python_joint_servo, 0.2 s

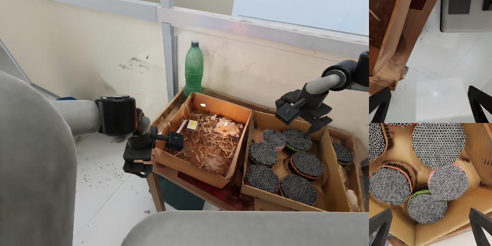R joints -60 74 -63 -110 -14 -6 -71, 450 -270 162, 0 0 -100, 84 54 0, 89. L joints -54 72 -75 -141 -6 58 -57, 345 173 120, -1 -1 -100, -100 0 1, 89. Torso joints 640. Base. Camera 64 60 572, 69 1 -72, 1 -100 0
right.servo_j([-1.042, 1.287, -1.107, -1.922, -0.242, -0.096, -1.248])
right.gripper.move(0.089)
left.servo_j([-0.938, 1.259, -1.305, -2.468, -0.097, 1.017, -0.990])
left.gripper.move(0.089)
torso.move(0.640)
base.move(0.000, 0.000, 0.000)

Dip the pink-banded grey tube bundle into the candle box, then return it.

base.move(0.007, -0.004, 0.020)
